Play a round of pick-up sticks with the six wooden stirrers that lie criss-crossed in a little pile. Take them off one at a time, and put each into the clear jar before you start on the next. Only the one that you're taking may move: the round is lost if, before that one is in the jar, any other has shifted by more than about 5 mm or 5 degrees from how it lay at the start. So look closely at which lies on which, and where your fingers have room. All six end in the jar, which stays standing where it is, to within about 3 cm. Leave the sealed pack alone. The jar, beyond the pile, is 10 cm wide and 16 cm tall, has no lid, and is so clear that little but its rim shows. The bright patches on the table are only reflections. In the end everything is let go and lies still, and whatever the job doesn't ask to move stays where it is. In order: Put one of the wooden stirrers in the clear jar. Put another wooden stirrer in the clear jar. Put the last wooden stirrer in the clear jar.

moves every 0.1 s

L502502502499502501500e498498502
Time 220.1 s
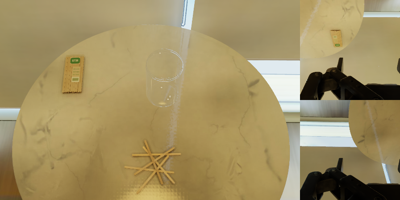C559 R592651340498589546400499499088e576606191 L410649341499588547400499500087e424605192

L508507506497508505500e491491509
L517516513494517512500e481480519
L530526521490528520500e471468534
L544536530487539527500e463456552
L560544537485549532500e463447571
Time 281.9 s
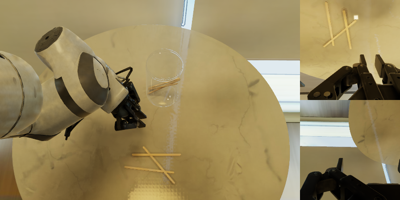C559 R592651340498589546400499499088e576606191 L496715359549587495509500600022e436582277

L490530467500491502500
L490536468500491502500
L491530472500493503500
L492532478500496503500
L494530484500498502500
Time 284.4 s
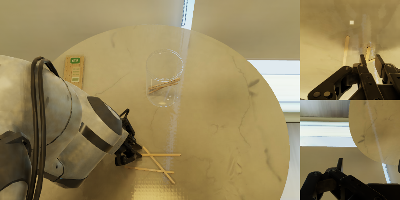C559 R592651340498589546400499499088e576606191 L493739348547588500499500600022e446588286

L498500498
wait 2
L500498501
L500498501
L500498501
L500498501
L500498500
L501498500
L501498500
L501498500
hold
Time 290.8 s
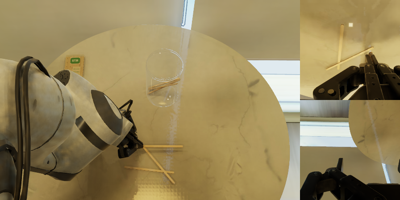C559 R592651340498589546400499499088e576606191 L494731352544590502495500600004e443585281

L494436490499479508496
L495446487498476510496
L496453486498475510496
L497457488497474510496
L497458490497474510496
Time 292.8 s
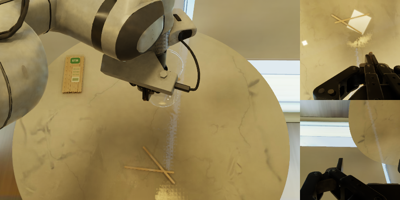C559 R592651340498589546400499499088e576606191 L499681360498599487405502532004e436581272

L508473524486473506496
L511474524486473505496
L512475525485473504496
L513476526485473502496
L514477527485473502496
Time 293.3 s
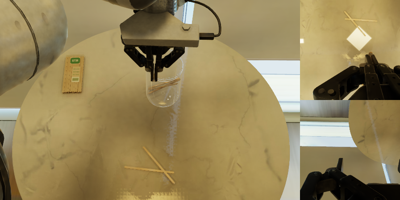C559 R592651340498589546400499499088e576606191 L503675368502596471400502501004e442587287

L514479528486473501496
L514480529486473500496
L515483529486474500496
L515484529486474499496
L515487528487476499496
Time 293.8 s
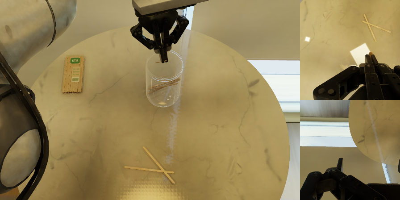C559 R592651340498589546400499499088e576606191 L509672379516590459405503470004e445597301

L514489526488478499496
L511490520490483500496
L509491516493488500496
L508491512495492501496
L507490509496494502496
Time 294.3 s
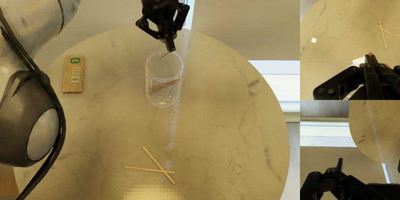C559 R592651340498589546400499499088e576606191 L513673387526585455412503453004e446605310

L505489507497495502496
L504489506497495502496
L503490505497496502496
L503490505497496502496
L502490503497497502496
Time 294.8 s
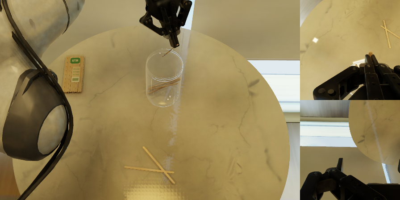C559 R592651340498589546400499499088e576606191 L515674390529584454413502450004e447610313

L500490501498497502496
L499489499498498502496
L498488497498498502496
L498487496499499502496
L498487495499499503496
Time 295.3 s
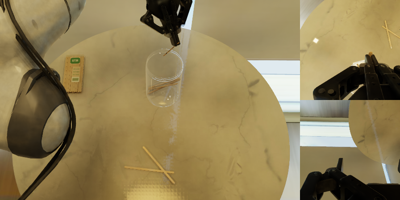C559 R592651340498589546400499499088e576606191 L516674391529584454414502449004e448611315

L498489496
L499492496
L500496497
L501499497
L500500498
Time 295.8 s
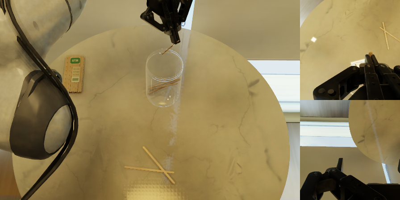C559 R592651340498589546400499499088e576606191 L516671391528584453414500448004e448612314

hold
hold
hold
hold
hold
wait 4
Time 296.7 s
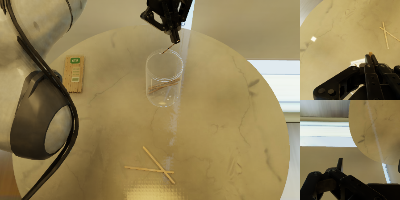C559 R592651340498589546400499499088e576606191 L516671391528584454414500448004e448611314

L499501498
hold
hold
hold
hold
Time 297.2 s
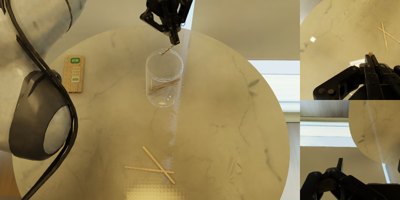C559 R592651340498589546400499499088e576606191 L515671390527584453414499448004e448611314

hold
L501500502
L501501502
L500512503
L500522503
L499536506
L498546508
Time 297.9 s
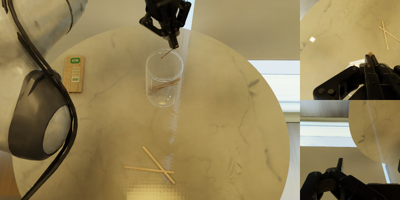C559 R592651340498589546400499499088e576606191 L515676390527584453415499448004e448611314

L498539508
L498542510
L497544512
L498543513
L498548514
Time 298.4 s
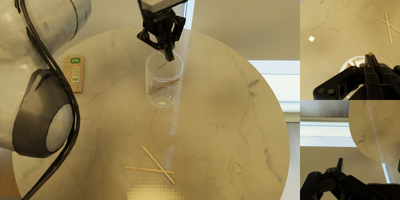C559 R592651340498589546400499499088e576606191 L513690391528584453415499448004e448613315

L499551514
L500540512
L501537510
L502534509
L502530509
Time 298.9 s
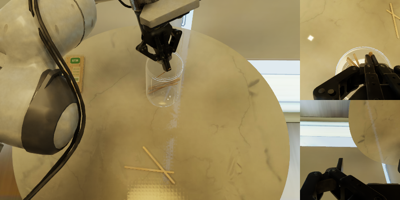C559 R592651340498589546400499499088e576606191 L512703393528583452415498448004e449617318

L503527508
L503520507501501499514
L503514507501501499511
L503509507502500499510
L504506508
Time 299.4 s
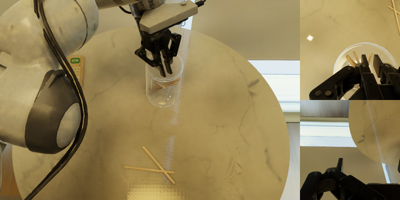C559 R592651340498589546400499499088e576606191 L512708393528583452415498448015e449619319

L504505507
L503505506
L503505505
L502505504
L502504503
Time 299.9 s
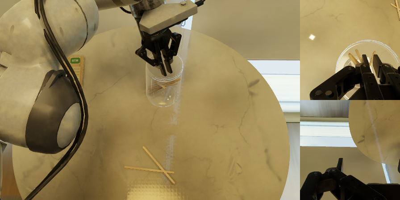C559 R592651340498589546400499499088e576606191 L512709394529584453415500448015e449619319

L502502502
L502500502
L502499502
L501488502
L499477501
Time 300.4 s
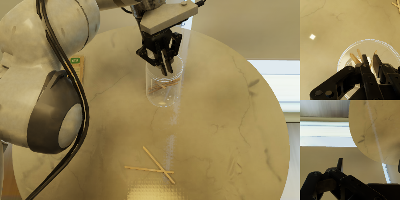C559 R592651340498589546400499499088e576606191 L513709395529584454415501448015e450618319

L497465488502500502507
L495455473503500504507
L495459456507499507505
L493467443511497511500
L490478440513496512500
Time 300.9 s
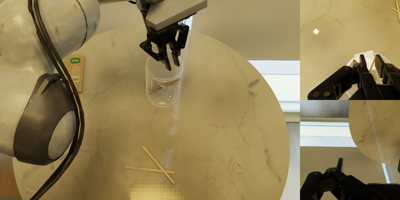C559 R592651340498589546400499499088e576606191 L516697391527589462415504448022e450608310

L487490434514496514500
L484499432515496515500
L482504436514496514500
L483509436515496514500
L484511437517495514500
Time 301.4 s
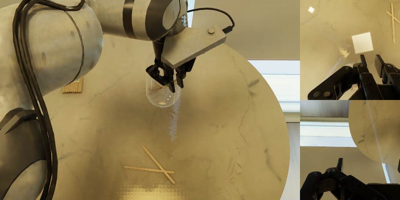C559 R592651340498589546400499499088e576606191 L517698373515597479416501446021e449592291

L484511442516495513500
L485513442517496513500
L486515444517496513500
L487515449516496512500
L489519450517496512500
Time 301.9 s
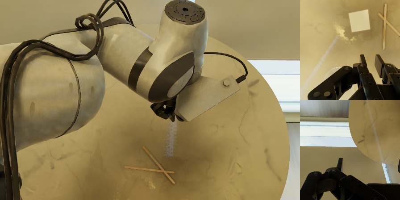C559 R592651340498589546400499499088e576606191 L516704357500600499418499443021e446585278

L490521451518496512500
L491521455517497511500
L493524456517497511500
L493526459517497511500
L494525464516497510500
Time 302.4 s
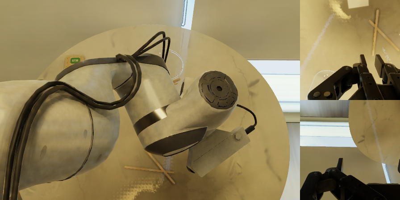C559 R592651340498589546400499499088e576606191 L516714343484597518420498440021e448584273

L495530467516497510500
L497536471517497510500
L497538475516497510500
L498539480512497508500
L497536486508497506500
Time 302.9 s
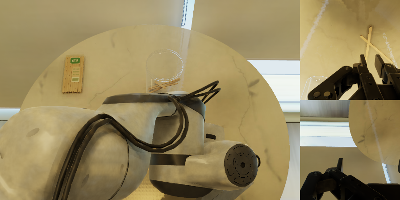C559 R592651340498589546400499499088e576606191 L516725334475591532421499439021e454586273

L496529493506498504500
L497523498505498503500
L499515501505499501500
L501512501504499500500
L502511501504500500500
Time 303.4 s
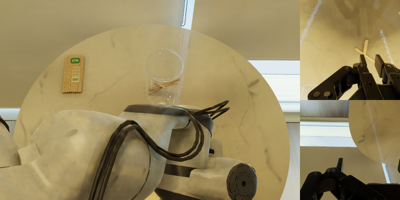C559 R592651340498589546400499499088e576606191 L514735331470589534422498437021e461590275

L503510501504500499500
L503511501503500499500
L503511501503500499500
L502511501503500499500
L502508502503500499500
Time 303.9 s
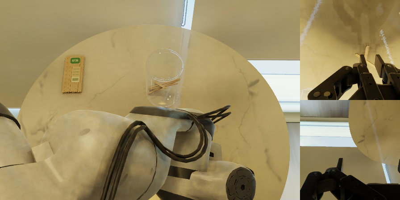C559 R592651340498589546400499499088e576606191 L514738331470589534423498437021e463591277

L502506501503500499500
L502503501503501499500
L502501501503501499500
L502500501503501499500
L502500501503500499500
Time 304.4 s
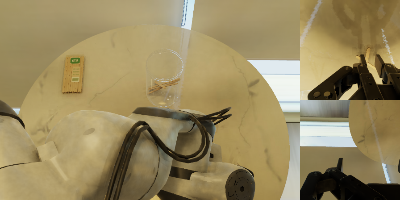C559 R592651340498589546400499499088e576606191 L514739331470589535422498437021e464592277

hold
hold
hold
hold
hold
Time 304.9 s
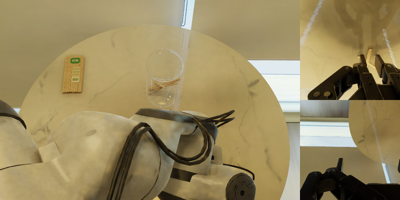C559 R592651340498589546400499499088e576606191 L515740331470588537422500437021e464592277

hold
hold
L499501500
L499503500
L499503500
L499503500
L499502501
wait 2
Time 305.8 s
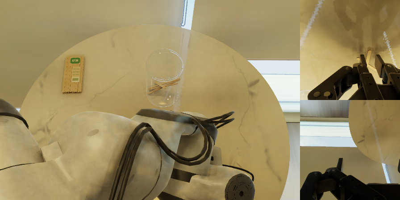C559 R592651340498589546400499499088e576606191 L515741331470588536422500437021e464593277

hold
L500501501
L501502501
L501503501
L501504501
L501504501
L502504501
L501504501
L501504500
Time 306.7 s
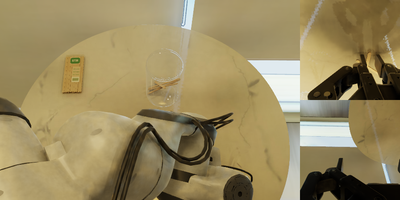C559 R592651340498589546400499499088e576606191 L514742331470588536422500437021e465593278

L501503501
L501502501
L501502500
L501502500
L501502500
L501502500
L501502500
L501502500
L501502500500500500478
L501502500500500500478
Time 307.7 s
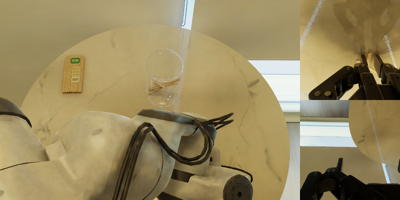C559 R592651340498589546400499499088e576606191 L514742331471588536422500437013e465593278

L501502500500500500481
L500502500500500500492
L500500500
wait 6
L500492500
L500484500
L500469500
L500455500498499499496
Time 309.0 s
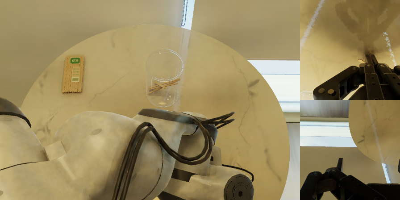C559 R592651340498589546400499499088e576606191 L516741332471589537423501437004e464592277

L498436502493496495496
L495421503488493492496
L491412510485491489496
L487430507488494492496
L487432508486494490496
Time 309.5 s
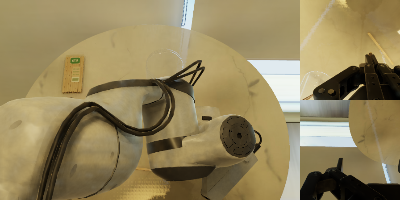C559 R592651340498589546400499499088e576606191 L518719338480595524430503429004e451585273

L489437509484493488496
L492434514482492485496
L494431526482491483496
L495430533482491482496
L498433538482492481496
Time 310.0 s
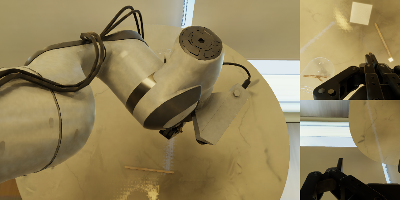C559 R592651340498589546400499499088e576606191 L516697350498600505442503419004e441581270

L501438540482492480496
L505444543483493478496
L508449547483493478496
L510459546485495479496
L512468543487496481496
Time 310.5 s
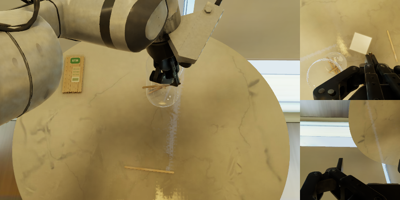C559 R592651340498589546400499499088e576606191 L515679370524597490456502410004e440583276

L514473540488497482496
L515481524491500486496
L515482525492501486496
L515482524493501486496
L513480525493501486496
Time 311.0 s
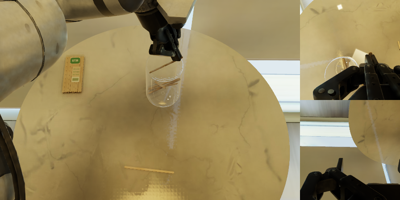C559 R592651340498589546400499499088e576606191 L517675383539591486464500407004e443587286

L511481524494501486496
L510483520495502489496
L510485514496504491496
L511486509497505492496
L511486506497505492496
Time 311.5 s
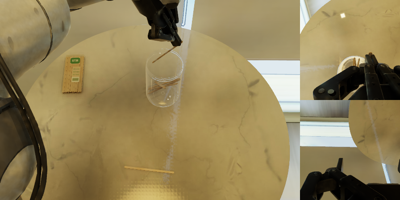C559 R592651340498589546400499499088e576606191 L517674393546588484468500405004e445591293

L511486504498505493496
L509485503498505493496
L509485502498505493496
L508485502498505493496
L508485499498505494496
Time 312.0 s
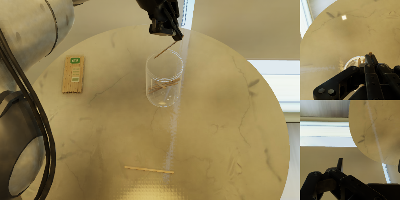C559 R592651340498589546400499499088e576606191 L518674397547587484469500405004e446593296

L508486496498506494496
L508486493498506494496
L508486492498506494496
L507485491498506494496
L507485491498506494496
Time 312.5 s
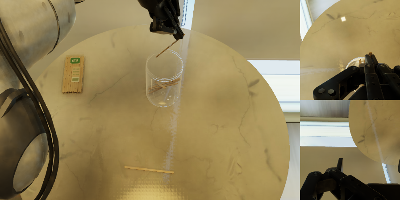C559 R592651340498589546400499499088e576606191 L519673397548586483467499406004e446594297

L505487493499504495496
L503491495499503497496
L502496496
L502498497
L501500498
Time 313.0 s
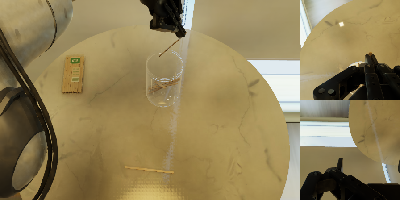C559 R592651340498589546400499499088e576606191 L519670395551584480464500407004e446594297

hold
hold
hold
hold
L499512500
L499522500
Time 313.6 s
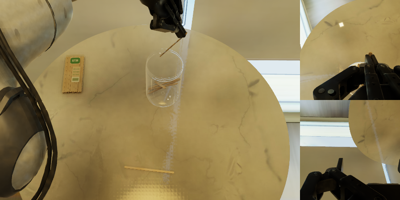C559 R592651340498589546400499499088e576606191 L519671395551584479464499407004e446595298

L496537501
L494548503
L495542505
L494543505
L494543506503499499496
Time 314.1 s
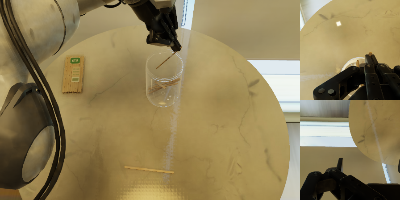C559 R592651340498589546400499499088e576606191 L517685395550584478463497407004e447597301

L493541506503499499496
L493545505503498500496
L493549505503498500496
L496538504
L497535503
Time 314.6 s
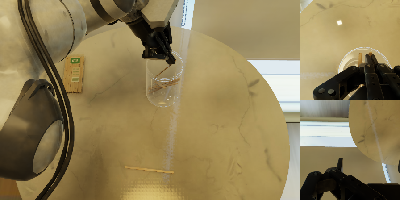C559 R592651340498589546400499499088e576606191 L515700396551583478464498407004e448600304

L498533503
L499528503
L499526503
L499518503502499500514
L499511503502499500511
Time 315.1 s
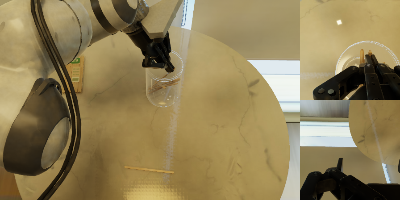C559 R592651340498589546400499499088e576606191 L515708396551583478464498407009e449603306

L499506503503499500510
L499503504503499500500
L500503504503499500500
L500503502
L500503500
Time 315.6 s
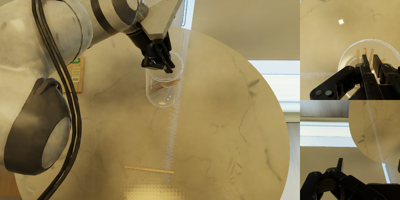C559 R592651340498589546400499499088e576606191 L515709398551584480464500407015e449603307

L499502499
hold
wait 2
L500498499
L498488499
L496477498
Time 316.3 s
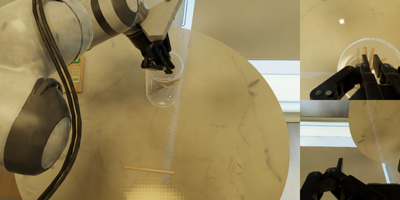C559 R592651340498589546400499499088e576606191 L515709398551584481464500407015e449602306

L493462492500500501507
L489449485500500502507
L486447465501498510505
L484448447502495517500
L487463435502494521500
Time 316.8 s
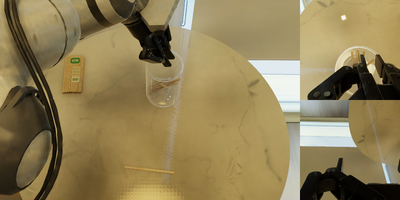C559 R592651340498589546400499499088e576606191 L513694392546587485465502406022e446594297

L491477433504493521500
L491490436505493520500
L489504442505492520500
L489511447505492519500
L490514450505492519500
